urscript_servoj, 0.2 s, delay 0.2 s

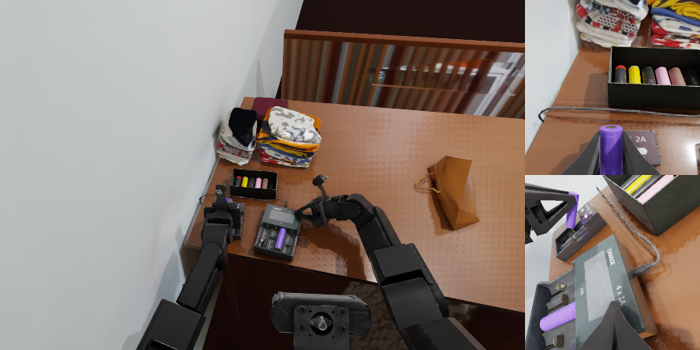R joints -39 7 19 -37 -54 56 56, 531 -29 44, 12 88 -46, 75 -38 -54, 0. L joints 15 -11 -19 85 13 17 -33, 548 188 63, 89 -2 -45, -2 -100 0, 17. Camera 0 48 871, 63 4 -77, 5 -100 -1
servoj([-0.6862, 0.1226, 0.3238, -0.6535, -0.9376, 0.9801, 0.9718]) # right
rq_move(255) # right
servoj([0.2598, -0.1895, -0.3236, 1.4830, 0.2349, 0.2888, -0.5702]) # left
rq_move(211) # left

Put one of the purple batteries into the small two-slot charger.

servoj([-0.6687, 0.1266, 0.3329, -0.6286, -0.9272, 0.9776, 0.9750]) # right
servoj([0.2433, -0.1886, -0.3293, 1.4606, 0.2362, 0.2949, -0.5940]) # left
rq_move(255) # left
